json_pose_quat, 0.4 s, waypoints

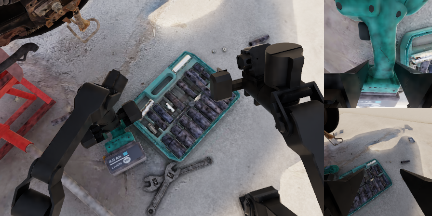R 350 -310 284, 75 1 -66, 0 -100 -2, 86. L 328 41 67, -13 2 -99, 27 -96 -5, 51. Camera 136 -62 850, 28 -7 -96, -27 -96 0
{"right": {"position": [0.350, -0.310, 0.284], "rotation": [0.010, -0.911, 0.004, -0.413], "gripper": 0.086}, "left": {"position": [0.328, 0.041, 0.067], "rotation": [0.016, -0.989, -0.135, 0.064], "gripper": 0.051}}

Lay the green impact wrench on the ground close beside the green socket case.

{"right": {"rotation": [0.009, -0.911, 0.004, -0.413]}, "left": {"position": [0.317, 0.034, 0.062], "rotation": [0.015, -0.982, -0.178, 0.064], "gripper": 0.009}}
